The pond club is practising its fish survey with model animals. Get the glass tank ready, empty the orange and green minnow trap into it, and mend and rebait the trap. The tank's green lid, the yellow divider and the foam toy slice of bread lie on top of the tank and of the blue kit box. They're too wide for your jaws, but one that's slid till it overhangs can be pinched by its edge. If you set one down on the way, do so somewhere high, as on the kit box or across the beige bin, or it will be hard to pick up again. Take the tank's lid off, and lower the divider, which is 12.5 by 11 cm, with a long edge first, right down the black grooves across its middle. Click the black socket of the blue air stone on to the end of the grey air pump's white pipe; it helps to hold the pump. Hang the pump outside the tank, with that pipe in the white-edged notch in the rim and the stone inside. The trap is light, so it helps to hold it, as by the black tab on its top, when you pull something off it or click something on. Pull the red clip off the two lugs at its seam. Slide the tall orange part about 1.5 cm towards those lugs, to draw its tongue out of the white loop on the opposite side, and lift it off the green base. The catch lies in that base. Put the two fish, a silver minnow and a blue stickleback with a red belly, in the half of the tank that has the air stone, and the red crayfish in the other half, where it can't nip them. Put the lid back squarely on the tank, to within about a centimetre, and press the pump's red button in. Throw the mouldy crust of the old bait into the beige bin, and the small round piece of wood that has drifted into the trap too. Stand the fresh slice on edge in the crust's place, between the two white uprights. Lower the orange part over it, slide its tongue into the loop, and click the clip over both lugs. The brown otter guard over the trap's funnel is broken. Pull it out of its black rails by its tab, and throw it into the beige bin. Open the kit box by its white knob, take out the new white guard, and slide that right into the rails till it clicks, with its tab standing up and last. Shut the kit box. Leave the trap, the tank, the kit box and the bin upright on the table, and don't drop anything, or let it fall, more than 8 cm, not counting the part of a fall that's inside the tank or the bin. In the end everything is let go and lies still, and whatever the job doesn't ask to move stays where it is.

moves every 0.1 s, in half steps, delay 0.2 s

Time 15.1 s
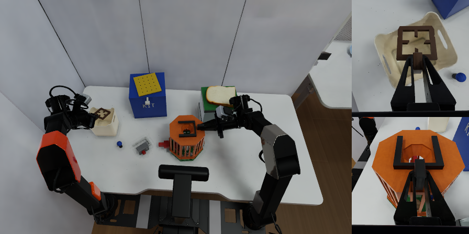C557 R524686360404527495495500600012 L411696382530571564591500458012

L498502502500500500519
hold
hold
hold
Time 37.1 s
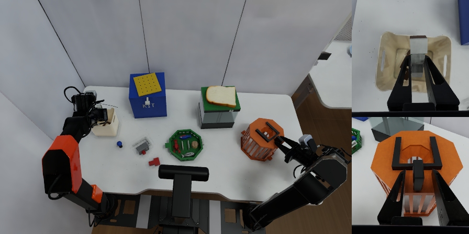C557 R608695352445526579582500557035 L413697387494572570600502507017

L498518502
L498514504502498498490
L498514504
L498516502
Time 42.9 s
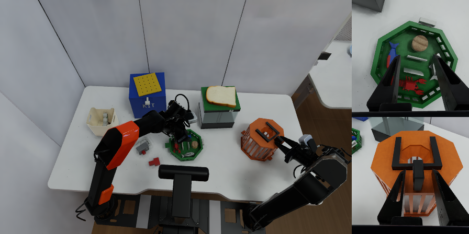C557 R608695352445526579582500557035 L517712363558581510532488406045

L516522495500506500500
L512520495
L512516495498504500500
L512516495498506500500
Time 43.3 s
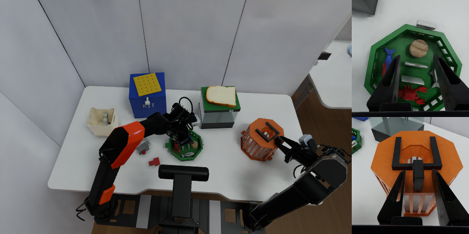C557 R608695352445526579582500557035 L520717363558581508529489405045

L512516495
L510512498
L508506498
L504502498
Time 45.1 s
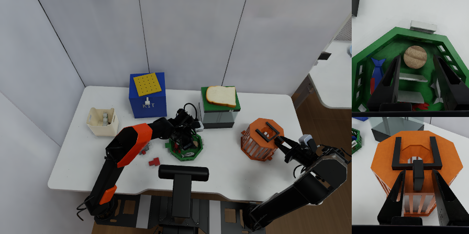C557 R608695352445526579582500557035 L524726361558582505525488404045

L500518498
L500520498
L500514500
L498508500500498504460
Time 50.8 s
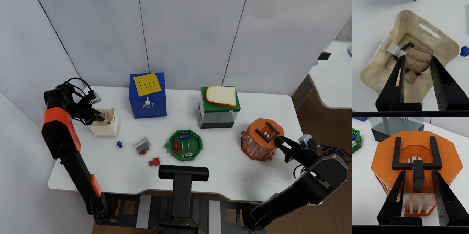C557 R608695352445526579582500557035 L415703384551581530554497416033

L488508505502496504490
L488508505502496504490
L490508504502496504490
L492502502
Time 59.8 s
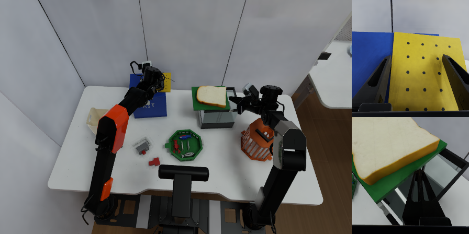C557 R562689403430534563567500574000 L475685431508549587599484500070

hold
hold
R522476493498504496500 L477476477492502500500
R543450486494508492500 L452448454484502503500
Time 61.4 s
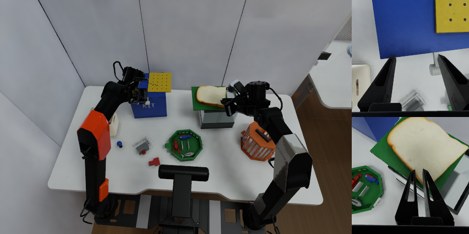C557 R548676387450556566579499561020 L458685400508581558600493496050

R457504478502498498528 L468502463490502502500
R453514478500502498513 L464516456484504505500
R434522469 L455524446480504507500
R457514480 L466510464488502503500
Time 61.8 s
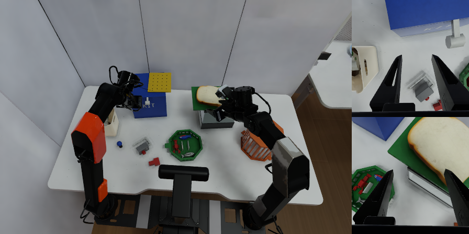C557 R536679381453559565581499559070 L452690389507589545600497492041

R459516482 L468514467488502503500
R453522482 L464528462486504505500
R439530473 L460540454480504505500
R457524482 L468524469488502505500
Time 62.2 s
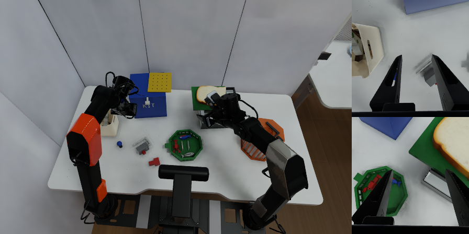C557 R528682378453559566581499559070 L447695381506594534599498489041

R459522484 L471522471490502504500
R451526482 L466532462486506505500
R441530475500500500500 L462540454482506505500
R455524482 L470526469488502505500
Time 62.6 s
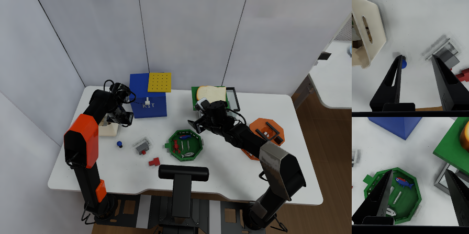C557 R519687374452558566581499559070 L442703373504598520599499484041

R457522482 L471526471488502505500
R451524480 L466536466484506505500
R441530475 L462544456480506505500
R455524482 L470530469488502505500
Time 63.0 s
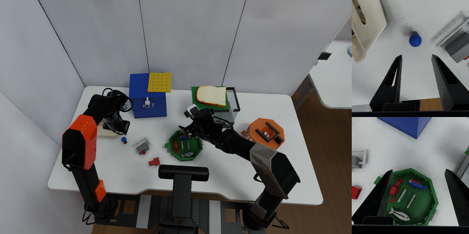C557 R510691369453558566581499559070 L437711365502600507598500479041

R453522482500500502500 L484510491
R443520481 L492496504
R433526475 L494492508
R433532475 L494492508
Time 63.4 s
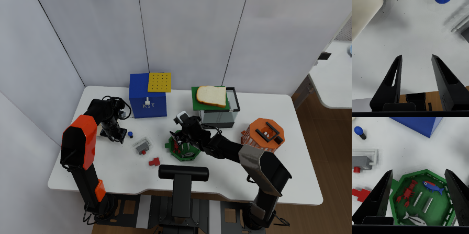C557 R500696365453558566581500558070 L434716358500600497597499477041

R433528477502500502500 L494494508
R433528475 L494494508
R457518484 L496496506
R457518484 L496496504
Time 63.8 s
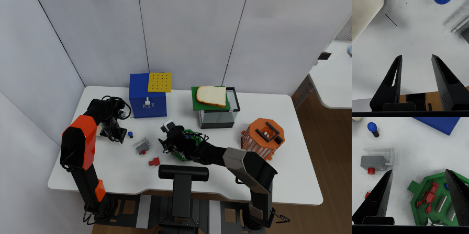C557 R486704359453558566581499558070 L433716359500600498597499477041

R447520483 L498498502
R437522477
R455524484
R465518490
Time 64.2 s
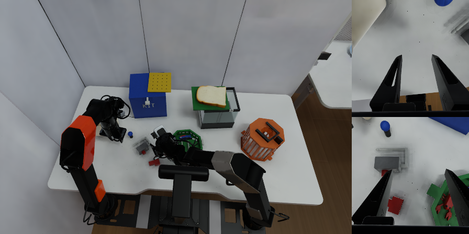C557 R477708355452558566581500558070 L433716359500600499597499477041

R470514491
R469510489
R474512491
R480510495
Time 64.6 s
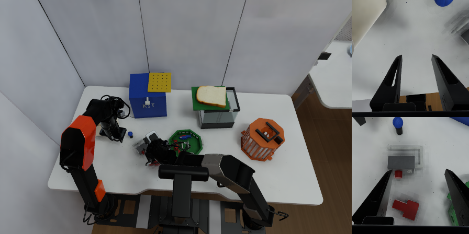C557 R471711353452558566581500559070 L433716359500600499597500477041

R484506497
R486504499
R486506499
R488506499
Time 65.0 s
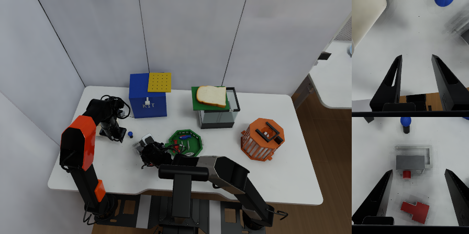C557 R468713351452558566581500559070 L433716359500600499597500477041

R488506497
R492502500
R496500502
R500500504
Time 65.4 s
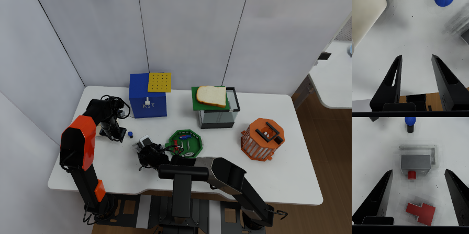C557 R466714350452558566581500559070 L433716359500600499597500477041

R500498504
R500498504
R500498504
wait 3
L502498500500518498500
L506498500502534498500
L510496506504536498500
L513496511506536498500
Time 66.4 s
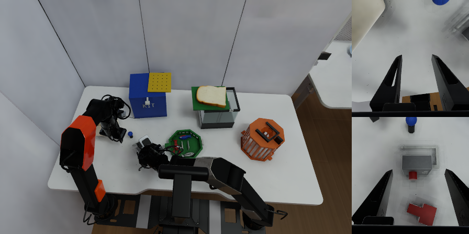C557 R465714350452557566581500559070 L433716359500600500595500469041

L517498515506538498500
L521500519504538496500
L531502529502538496500
L534506534500534498500
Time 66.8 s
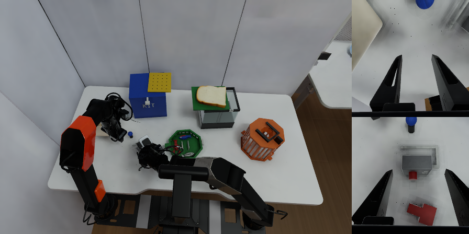C557 R465714350452558566581500559070 L435715361501600503583501444041

L527508525496522498500
L523510519496516498500
L521508519496514498500
L521506519498512498500
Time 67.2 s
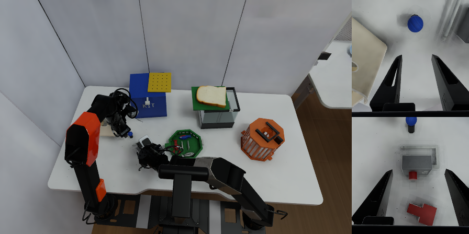C557 R465714350452557566581500559070 L440714368504600505569501428041

L517508515498510500500
L515508511496510500500
L514506509496508500500
L513506511498508498500
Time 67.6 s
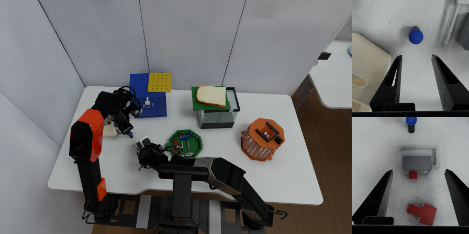C557 R465714350452557566581500559070 L442714371505600505565501424041

L512506509498508498500
L510506508498506498500
L508506502
L506506500
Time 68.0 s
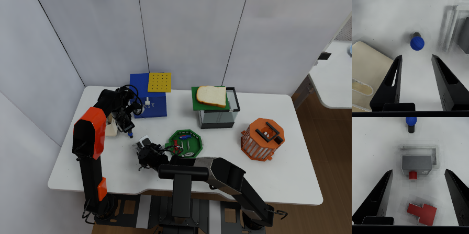C557 R465714350452557566581500559070 L444715374505600505561501421041

L504504498
L504504498
L504504498
L504502498
L504502498
hold
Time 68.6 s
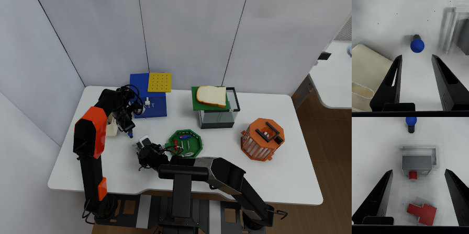C557 R465714350452557566581500559070 L445715374506600505560501420041

hold
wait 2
R491514512
R483528523500498502500
R483538527 L498520498500498502500
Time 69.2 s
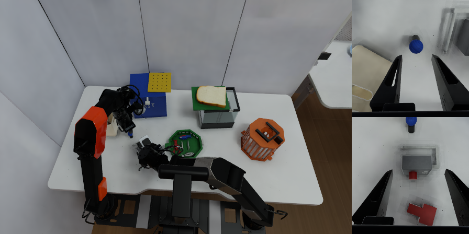C557 R465714350452557566581500559070 L445715374506600504560500420041

R487538525 L498536496
R489528519 L496538494500498504500
R491518512 L496528496
R492512510 L498522498
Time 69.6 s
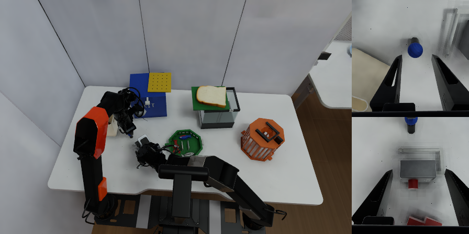C557 R462721354452557566581500559070 L445720373505600503560499420041

R494510508 L498518498
R494510508 L498516500
R496510508 L498514500
R496508508 L498514500
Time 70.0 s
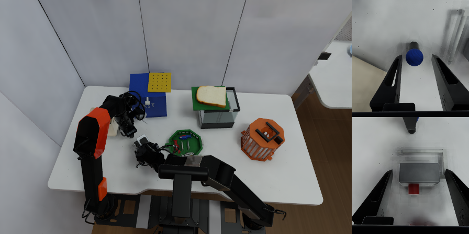C557 R461723356452557566581500559070 L445725373505600503560499420041

R496508508 L498516500
R496506506 L498512500
R498504504500498500460 L498504500500500502460
R498500502500498500460 L498500500500500500460
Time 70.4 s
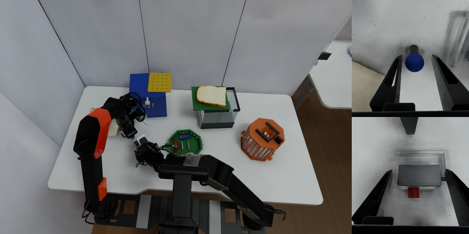C557 R460725357452557566581500559070 L445727373505600503560500420041

R500498504500500500460 L498500502500500500475
R500498502500500500460 L496500502502498500478
R500498502500500500460 L496500502502498502478
R500498502500500500460 L498498500500500500478
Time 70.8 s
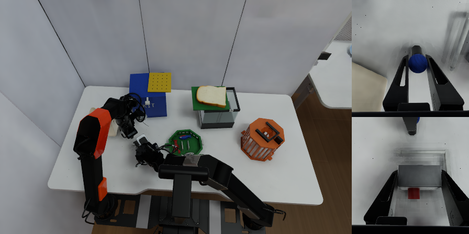C557 R460726357451557566581500559054 L445728373505600503560500420023

hold
hold
hold
hold
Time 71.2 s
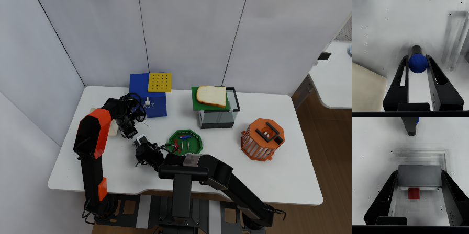C557 R460725357451557566581501559054 L445728373505600503560500420023

R519472479500500496490 L516466495506502490490
R538442458502502492490 L533432488513502479490
R547436446502502494490 L539436488519504475490
R545454438502498496490 L539458486519504475490
R549478438502498494490 L537478484517504475490
R534496460500500494490 L523488487509502486490
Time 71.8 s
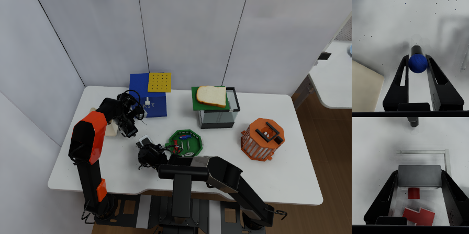C557 R466717351454559567581497558054 L450719371517598510559498419023

R532494458500500494490 L523486487509502486490
R542488452502502492490 L533482488513504479490
R549478440502500492490 L537482482515504477490
R530484459 L523484487511504485490
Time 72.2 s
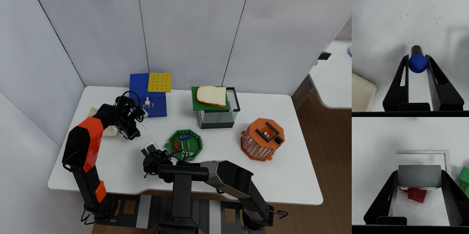C557 R474715343458561567581492558054 L456718369529594517558497419023

R532486460500498496490 L523484487511504485490
R542486452502500494490 L533482486513504479490
R551484439502500492490 L539482482515504477490
R530484459 L523486487511504485490
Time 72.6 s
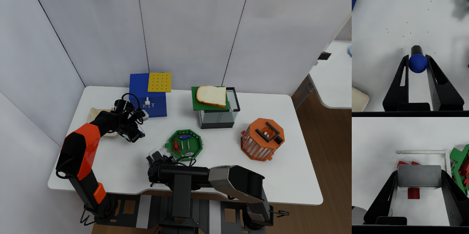C557 R483712333461562568581487558054 L462715367542587524556496417023

R532486460500498496490 L523486485511504485490
R523492475 L518490491508502490490
R513498483 L510492492502502494490
R502498496 L502494498
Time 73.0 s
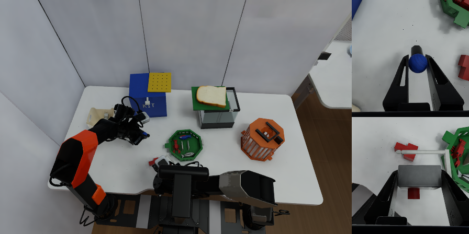C557 R489710326463564567579484559054 L467713365551581530554497416023

hold
hold
hold
R519498521496504510490 L516492493506502490490
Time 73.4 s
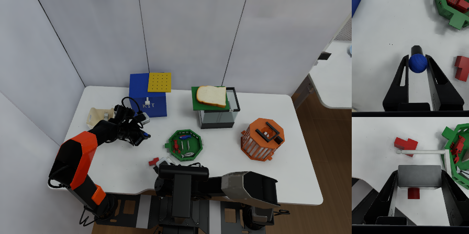C557 R489710326463564568580485558054 L467713365552581529554496416023

R536500546493506520490 L529486487511504481490
R549498566491510524490 L535486480515504479490
R553500568491512522490 L537484480515504479490
R551502564491510522490 L537484480515506477490
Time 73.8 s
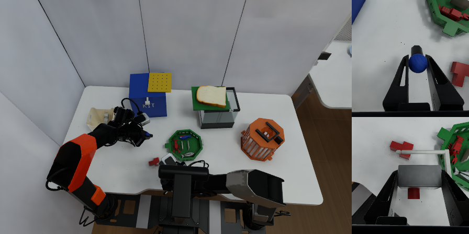C557 R493710330458562566582494557054 L471711364558575533553495416023

R549502562491510522490 L535484482515506477490
R551502564491512522490 L533486482513504479490
R551500566491512524490 L533486480513504479490
R551500564491512524490 L533486480513506479490
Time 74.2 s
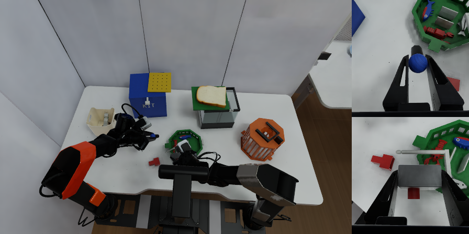C557 R502710342452560565585512552054 L478708362569561538551496414023

R551502564491512522490 L533490482513504479490
R547504562491510522490 L533492484513502481490
R543504556491510520490 L529498487511504485490
R534506542493508512490 L522502491506504490490
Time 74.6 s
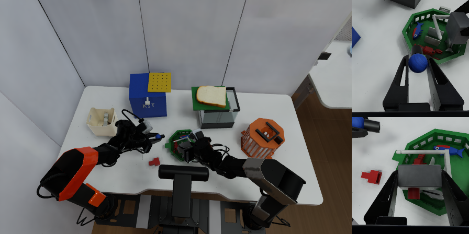C557 R510710354446555564584530545054 L484704359579545542549497413023

R517504521498506504490 L524510499502502494490
R506504508 L530514505502500496490
L530516507502500496490
L526518505
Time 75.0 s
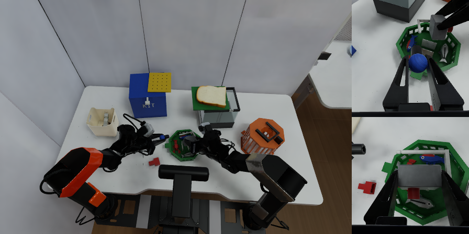C557 R516710360445553564583537541054 L490703358583535544547498412023

L520518503
L518514503500502500490
L516510505
L516510505500500498490
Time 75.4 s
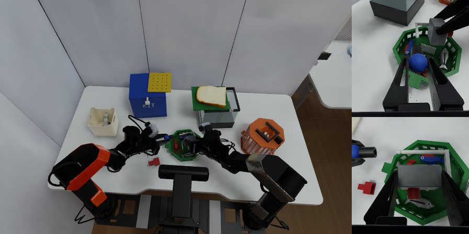C557 R516710360445553565583537541054 L494705359584533543546498411023

L516510503
L512508501
L506508502
L502504502
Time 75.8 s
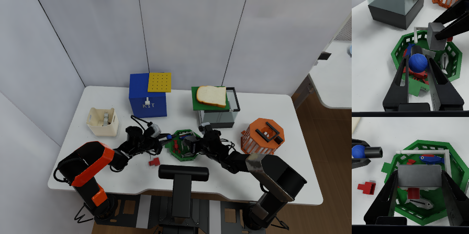C557 R516710360445553564583537540054 L496705359584532543546498411023

L502504502
L502502502
hold
hold
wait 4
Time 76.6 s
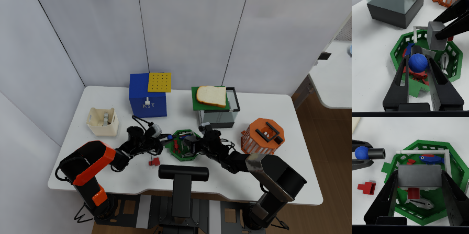C557 R516710360445553564583537540054 L497706360584533543546498411023

L506502506
L514502509
L517504511500502500490
L516506509498504500490
L516506509
L519504511502500498490
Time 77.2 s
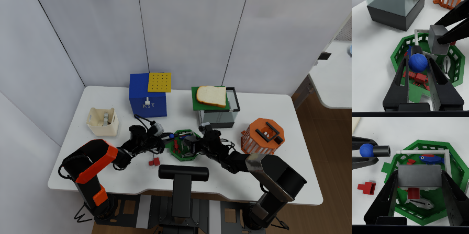C557 R516710360445553564583538540054 L499706362584532543546498411023

L520508509
L522514509
R496498498 L516510505
R492496496 L516506505
